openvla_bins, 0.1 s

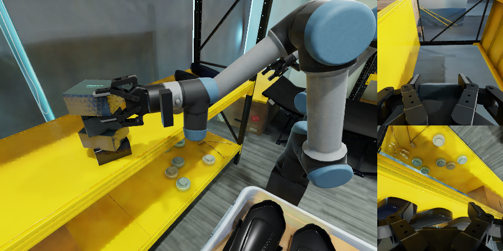R 428 -272 1067, -71 60 36, 4 55 -83, 85. L -210 -47 475, -94 19 -30, 0 -84 -55, 58. Camera 1231, 0 -83 -55

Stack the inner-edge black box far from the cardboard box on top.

128 128 128 128 128 128 255 124 128 135 128 128 128 53
